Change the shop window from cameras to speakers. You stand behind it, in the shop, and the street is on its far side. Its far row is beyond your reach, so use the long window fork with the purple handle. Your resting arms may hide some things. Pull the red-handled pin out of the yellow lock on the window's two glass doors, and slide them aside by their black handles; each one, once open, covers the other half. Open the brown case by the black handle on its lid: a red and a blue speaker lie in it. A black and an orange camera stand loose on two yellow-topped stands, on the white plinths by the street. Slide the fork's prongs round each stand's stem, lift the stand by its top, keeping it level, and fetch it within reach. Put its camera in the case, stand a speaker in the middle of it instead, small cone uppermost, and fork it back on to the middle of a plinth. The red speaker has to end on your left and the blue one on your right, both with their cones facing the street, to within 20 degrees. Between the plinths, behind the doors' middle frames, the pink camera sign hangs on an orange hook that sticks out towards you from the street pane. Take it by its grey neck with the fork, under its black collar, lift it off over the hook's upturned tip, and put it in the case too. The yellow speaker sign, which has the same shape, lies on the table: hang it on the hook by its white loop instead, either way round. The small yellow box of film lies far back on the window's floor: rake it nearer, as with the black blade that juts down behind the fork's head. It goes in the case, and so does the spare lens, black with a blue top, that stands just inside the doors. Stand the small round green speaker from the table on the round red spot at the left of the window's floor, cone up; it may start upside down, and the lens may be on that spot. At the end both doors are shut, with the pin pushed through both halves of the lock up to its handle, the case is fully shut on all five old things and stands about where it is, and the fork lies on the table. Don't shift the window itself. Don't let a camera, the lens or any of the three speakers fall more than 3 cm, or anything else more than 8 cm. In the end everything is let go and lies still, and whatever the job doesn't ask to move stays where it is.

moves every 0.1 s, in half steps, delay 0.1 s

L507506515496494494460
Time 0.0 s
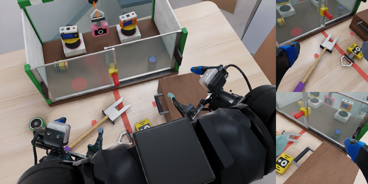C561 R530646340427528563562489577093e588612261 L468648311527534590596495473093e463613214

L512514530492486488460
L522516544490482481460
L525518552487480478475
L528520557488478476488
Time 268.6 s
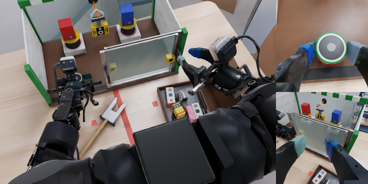C561 R530627349431521569571500570031e600575304 L449685366482563575597501523046e459627279

L502514501
L503516499
L501510498
hold
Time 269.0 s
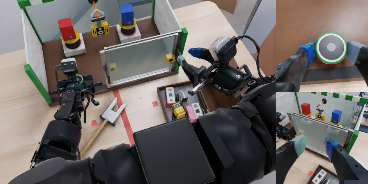C561 R530627349431521569571500570031e600575304 L449687366482563575597501523046e461626280

hold
hold
L500502500501500498514
L500502500501500498515
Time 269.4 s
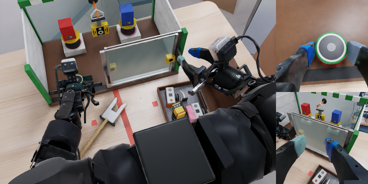C561 R530627349431521569571500570031e600575304 L449687366482563575597501523047e461626281

L500500500500498500510
hold
hold
hold
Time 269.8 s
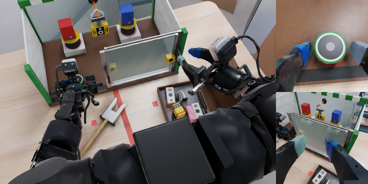C561 R530627349431521569571500570031e600575304 L449687366482563575597500523059e461626280

hold
L502480488
L504460478
L507458475
L507468475
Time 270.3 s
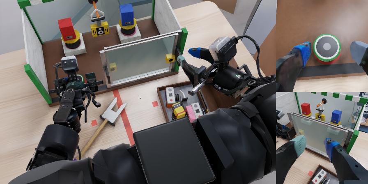C561 R530627349431521569571500570031e600575304 L450682365482563576597500523059e458628276

L512466474503502499500
L511462472
L520450463504500500477
L529438457508498501477
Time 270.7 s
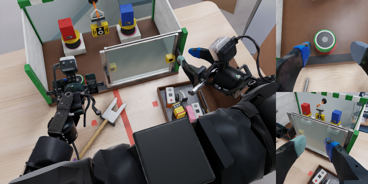C561 R530627349431521569571500570031e600575304 L452674359483562576597499523054e454629268

L547428449509498499487
L556420446511498500500
L564428455510498502500e525514456
L570444462508498501500e542520467
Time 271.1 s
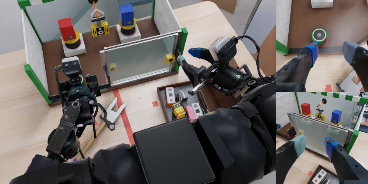C561 R530627349431521569571500570031e600575304 L460659350479556580597500526036e453629258

L569468477508496496500
L559480492507498498500
L558504500502500501500
L553512507504498501500e571518499
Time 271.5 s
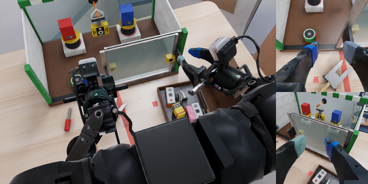C561 R530627349431521569571500570031e600575304 L471653347476552582596500528036e460632256

L542524514504498501500e578518497
L531534514498496499500
L508534520
L500530523e532502512
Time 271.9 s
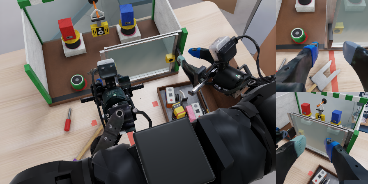C561 R530627349431521569571500570031e600575304 L480657350475550583596500529036e472635257

L495520524e531502509
L495516513
L495516509
L496514511
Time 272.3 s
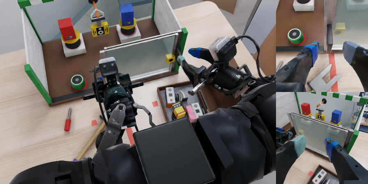C561 R530627349431521569571500570031e600575304 L479660353474550583595501530036e476635259

L495512513
L498510512
L498510512501502498500
L497510514
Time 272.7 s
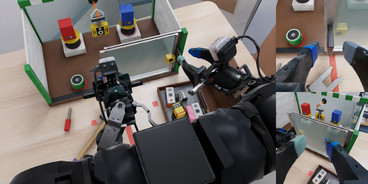C561 R530627349431521569571500570031e600575304 L479663356474550583596501529036e476635261

L495508509
L498502506
hold
L499500502500500500464
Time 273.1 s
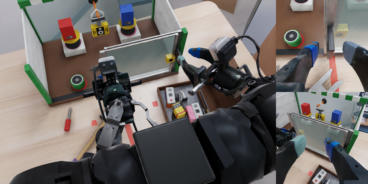C561 R530627349431521569571500570031e600575304 L478664357475550583596501529036e476635262

L499502502500500500464
L499500502500500500479
L502500501500502500492
L502500501500502500492
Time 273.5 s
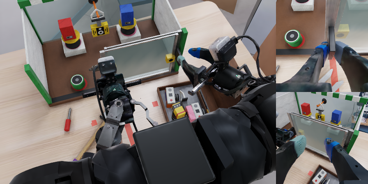C561 R530627349431521569571500570031e600576304 L478664357474550583595501530008e476635261

L502500501500502500492
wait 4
R504510508493510497494 L473500492
R506520513486518493494 L444500483
R499510508491512496500 L452500486
R496506509492512499500 L444498483
R501516513487518495500 L433500479
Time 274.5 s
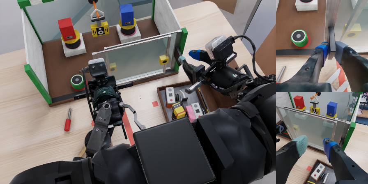C561 R531630350439530573577501564027e601578303 L472664355477550583596499527008e472635259

R501516513484518496500 L419498476
R501514513486520497500 L421498477501496503492
R501514515487520495500 L419498476
R497514514486518497500 L419496476501496503492
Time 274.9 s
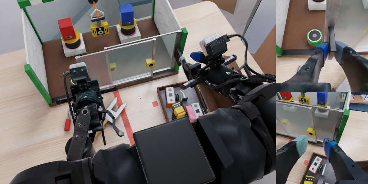C561 R533636353452542577585502552027e601583302 L460664351477551583596499527008e466634254

R497510514488520498500 L422498475
R497508514486522497500 L420498474
R494506511487518500500 L423496478501496503492
R498508512486522497500 L427496479
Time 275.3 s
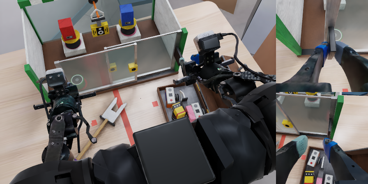C561 R534639355465553577591502541027e599594298 L446664347477550583596499527008e459632250

R507524503476530495500 L429498478
R511522498474532501500e437606453 L435500480
R508514501480526501500 L443498481
R533508502485516499500 L464500489
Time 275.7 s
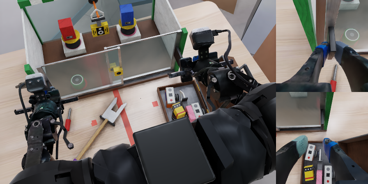C561 R536643355482566573597500524027e592613289 L435664344477550583596499527008e455630247

R556508499485508499500 L481500493
R572510497485504494500e510494455 L491500496
R576514492486502493500e506496445 L493500497
R578516486486504497500 L491500496
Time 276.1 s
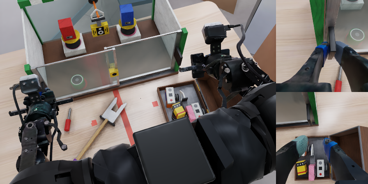C561 R546643356486572568598500520027e592614284 L432664343477550583596499527008e454629247

R579518483486500497500 L493500497
R558514488491500496500 L493500497
R560514488491502496500 L494498498
R566514488488498498500
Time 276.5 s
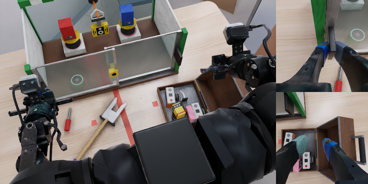C561 R558644355487576563598500521027e594611276 L432664343477550583596499528008e454629247

R583514490488500498500
R557512489490502498500
R555512491491502496500
R552512492492498499500
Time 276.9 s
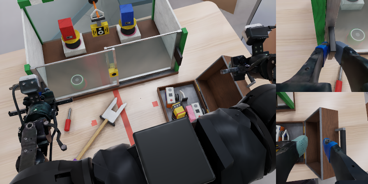C561 R570646353486580558597500522027e595608272 L432664343477550583596499527008e454629247

R556512493493502497500
R545512493493500497500
R534508496494500500500
R529510498
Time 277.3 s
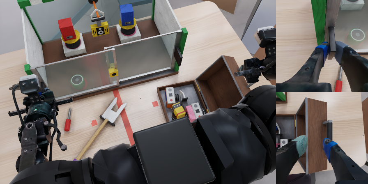C561 R579648352486583554597501523027e596606271 L432664343477550583596499527008e454629247

R522510500496500499500
R517510500
R515508501
R515508501498498499500
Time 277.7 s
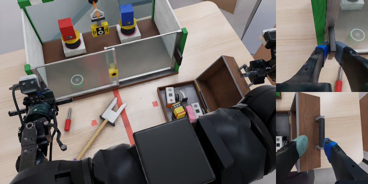C561 R583650352487584552597501523027e596605271 L432664343477550583596499527008e454629247

R515508499
R513506500
R508504501
hold
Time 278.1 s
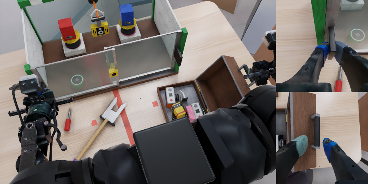C561 R585651352487585551597501524027e597605271 L432664343477550583596499527008e454629247

hold
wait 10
R496520509 L496500499499498502526
R492540516500498500500 L498498499499498502526
R491546518 L502500501500500500519
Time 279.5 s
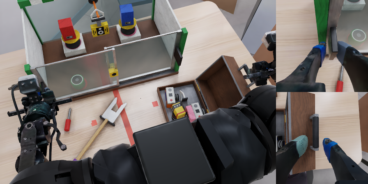C561 R585654353486585551597501524027e597605272 L431663343475550583596500529022e453629246

R493540519 L510504502
R495522513 L514488484
R498506506 L519470467
R500498504502498501474 L517472461
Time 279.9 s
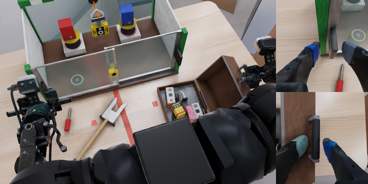C561 R584661355486585551597502525027e596607276 L432661341475550583596500528033e453628245

R501500503500500500474 L516480468498502499500
R499500502500500500488 L517500472494506498500
R499498502501500498490 L515510476494508500500
R497498501500500500490 L519536471488514498500
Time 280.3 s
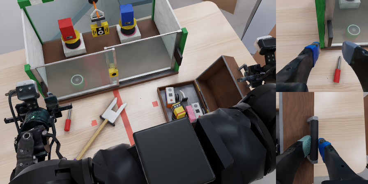C561 R584661355486585551597501525011e596607276 L434658335477551583596501527033e453626238

R497500501500500500490 L526552469484520496500
L526566469482522497500
L529572473480522497500
L526564476482518497500
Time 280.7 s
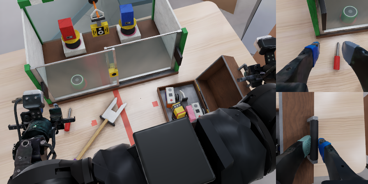C561 R584661355486585551597501525011e596607276 L438668330488559580599502514033e451624236

L522554482486516497500
L516546491490514498500
L514542492489512500500
L513534494492510499500
